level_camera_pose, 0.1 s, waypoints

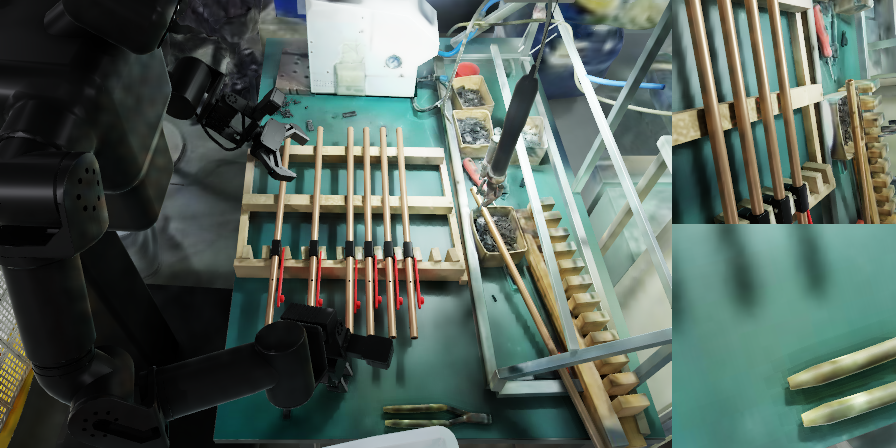R 11 1022 387, 24 97 -8, -30 -1 -96, 27. L -71 893 838, 81 56 -17, -22 1 -98, 107. Camera 1039, 0 80 60, 100 0 0
R503756347524597492470499404027 L482723460581556483478501402107

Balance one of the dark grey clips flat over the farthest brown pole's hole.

R503755347525597492469500405008
